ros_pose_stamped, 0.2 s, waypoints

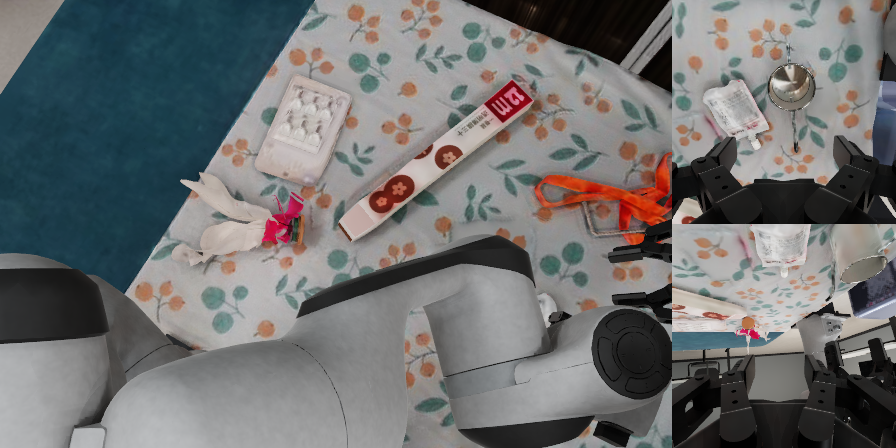R 384 -156 212, -45 76 -46, -89 -44 14, 45. L 226 -112 183, 1 1 -100, -100 -7 -1, 85. Camera 55 52 1091, 24 13 -96, 49 -87 0
right_pose: {position: {x: 0.3845, y: -0.1563, z: 0.2124}, orientation: {x: -0.707, y: 0.480, z: 0.469, w: 0.223}}
right_gripper: {position: 0.0451}
left_pose: {position: {x: 0.2264, y: -0.1124, z: 0.1825}, orientation: {x: -0.731, y: 0.683, z: -0.002, w: 0.008}}
left_gripper: {position: 0.0849}

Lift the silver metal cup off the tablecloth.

right_pose: {position: {x: 0.3940, y: -0.1498, z: 0.1997}, orientation: {x: -0.689, y: 0.444, z: 0.514, w: 0.252}}
right_gripper: {position: 0.0450}
left_pose: {position: {x: 0.2238, y: -0.1425, z: 0.1520}, orientation: {x: -0.743, y: 0.670, z: 0.002, w: -0.002}}
